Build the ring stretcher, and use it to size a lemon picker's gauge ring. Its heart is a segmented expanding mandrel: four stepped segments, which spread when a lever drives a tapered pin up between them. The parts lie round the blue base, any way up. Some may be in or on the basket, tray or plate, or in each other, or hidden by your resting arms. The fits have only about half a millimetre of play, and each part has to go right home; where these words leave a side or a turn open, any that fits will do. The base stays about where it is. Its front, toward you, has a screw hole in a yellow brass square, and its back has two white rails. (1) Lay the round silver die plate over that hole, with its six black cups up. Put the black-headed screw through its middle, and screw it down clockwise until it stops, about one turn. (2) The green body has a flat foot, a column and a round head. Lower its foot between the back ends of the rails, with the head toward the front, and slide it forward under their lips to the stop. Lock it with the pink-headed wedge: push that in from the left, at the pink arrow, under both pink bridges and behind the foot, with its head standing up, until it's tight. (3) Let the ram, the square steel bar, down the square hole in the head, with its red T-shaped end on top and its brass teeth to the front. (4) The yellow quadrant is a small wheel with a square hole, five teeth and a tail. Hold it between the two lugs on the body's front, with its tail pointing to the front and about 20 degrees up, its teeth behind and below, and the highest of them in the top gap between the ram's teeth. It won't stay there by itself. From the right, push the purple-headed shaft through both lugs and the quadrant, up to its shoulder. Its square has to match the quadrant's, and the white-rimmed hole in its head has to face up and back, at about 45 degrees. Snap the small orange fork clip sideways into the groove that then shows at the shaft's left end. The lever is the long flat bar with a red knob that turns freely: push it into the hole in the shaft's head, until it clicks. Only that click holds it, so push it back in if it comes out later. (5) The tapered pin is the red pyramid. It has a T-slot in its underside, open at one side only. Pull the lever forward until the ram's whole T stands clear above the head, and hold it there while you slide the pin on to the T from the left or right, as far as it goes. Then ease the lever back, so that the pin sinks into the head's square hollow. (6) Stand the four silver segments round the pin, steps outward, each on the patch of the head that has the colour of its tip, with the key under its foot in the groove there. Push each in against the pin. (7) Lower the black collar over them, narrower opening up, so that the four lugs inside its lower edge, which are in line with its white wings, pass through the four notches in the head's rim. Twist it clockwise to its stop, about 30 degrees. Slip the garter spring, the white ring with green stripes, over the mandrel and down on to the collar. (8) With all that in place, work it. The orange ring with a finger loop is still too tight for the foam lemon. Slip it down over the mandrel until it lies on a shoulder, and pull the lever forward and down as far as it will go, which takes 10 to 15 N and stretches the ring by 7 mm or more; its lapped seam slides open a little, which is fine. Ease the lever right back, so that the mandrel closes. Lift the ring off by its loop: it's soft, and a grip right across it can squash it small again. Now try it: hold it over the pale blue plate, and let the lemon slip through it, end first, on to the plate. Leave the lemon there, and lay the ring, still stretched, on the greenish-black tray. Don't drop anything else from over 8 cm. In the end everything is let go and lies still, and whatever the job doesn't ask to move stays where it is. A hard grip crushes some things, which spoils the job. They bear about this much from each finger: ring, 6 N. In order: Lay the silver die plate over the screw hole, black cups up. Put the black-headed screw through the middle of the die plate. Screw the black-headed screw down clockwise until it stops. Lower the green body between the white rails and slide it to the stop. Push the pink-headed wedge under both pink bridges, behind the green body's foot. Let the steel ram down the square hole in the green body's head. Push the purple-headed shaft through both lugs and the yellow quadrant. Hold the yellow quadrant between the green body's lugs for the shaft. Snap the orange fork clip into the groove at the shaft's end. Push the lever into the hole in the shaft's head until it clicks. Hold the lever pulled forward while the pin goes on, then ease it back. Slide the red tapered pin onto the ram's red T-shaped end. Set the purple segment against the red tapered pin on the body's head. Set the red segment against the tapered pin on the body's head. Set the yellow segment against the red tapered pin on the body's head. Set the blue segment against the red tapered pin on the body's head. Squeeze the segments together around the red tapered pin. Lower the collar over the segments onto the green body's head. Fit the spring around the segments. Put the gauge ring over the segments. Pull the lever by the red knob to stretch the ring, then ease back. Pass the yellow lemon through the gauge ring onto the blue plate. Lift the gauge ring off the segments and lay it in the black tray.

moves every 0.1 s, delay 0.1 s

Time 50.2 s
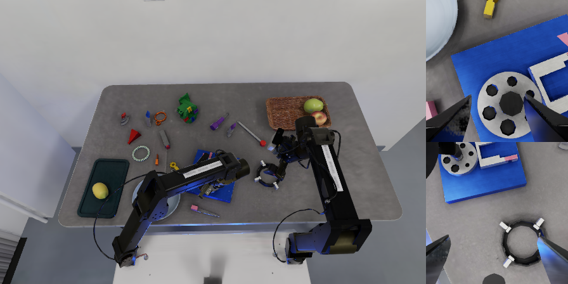C558 R546696351455587520551507586084 L486725350463588531556495583050

R521499501503523496500 L506499501490489484500
R522500500503523497500 L507497501490489484500
R522499500504523497500 L508497502490489484500
R521499501504523498500 L508499502491489483500
R520498501505523498500 L509505503491490483500
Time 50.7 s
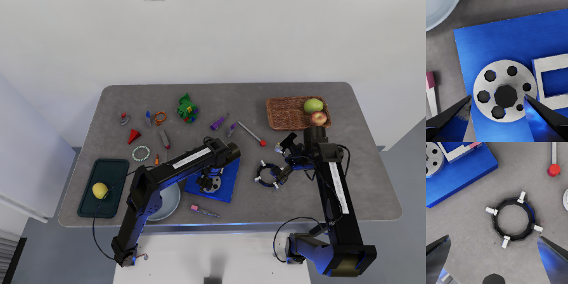C558 R554696348467588534576503565084 L487724351481598511538497592050

R521498501505523499500 L510510503492491484500
R521498501505523499500 L508510503494493488500
R519498502505520500500 L507506502497496492500
R515497502505516499500 L505502502499498495500
R513497503505513499500 L504500501500499497500
